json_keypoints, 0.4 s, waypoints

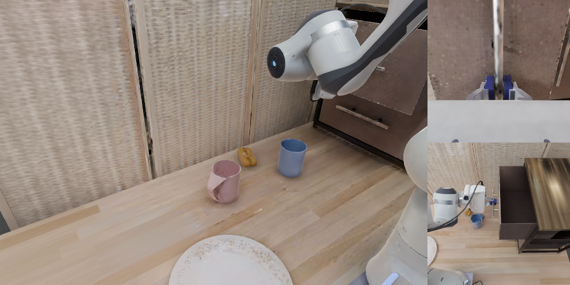R 384 -236 352, 0 -99 -12, 0 12 -99, 11. Camera -80 513 567, 72 -46 -52, -53 -85 0
{"arm": {"points": [383.5, -116.7, 366.3, 383.8, -237.7, 366.7, 383.8, -233.9, 336.3]}}

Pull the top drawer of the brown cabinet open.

{"arm": {"points": [379.6, -67.5, 367.0, 380.9, -187.8, 361.5, 380.9, -185.3, 341.7]}}
